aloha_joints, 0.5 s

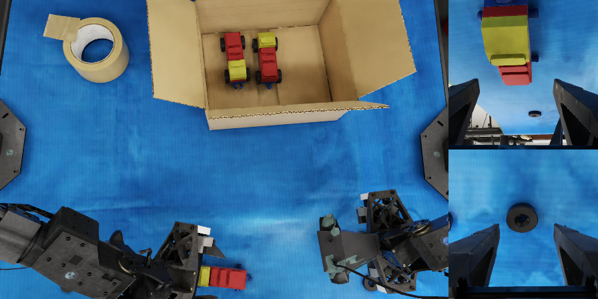R joints 34 -1 45 0 48 27, -147 -255 31, 2 -3 -100, 99 13 1, 41. L joints -29 18 18 26 25 140, -210 18 62, -9 -53 -84, 99 -17 0, 55. Camera -135 11 681, 21 -2 -98, 1 -100 2
[-0.506, 0.309, 0.322, 0.446, 0.430, 2.438, 0.97, 0.597, -0.015, 0.786, 0.006, 0.835, 0.468, 0.73]

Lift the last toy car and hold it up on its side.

[-0.523, 0.382, 0.353, 0.593, 0.348, 2.281, 0.97, 0.600, -0.015, 0.787, 0.005, 0.835, 0.468, 0.75]
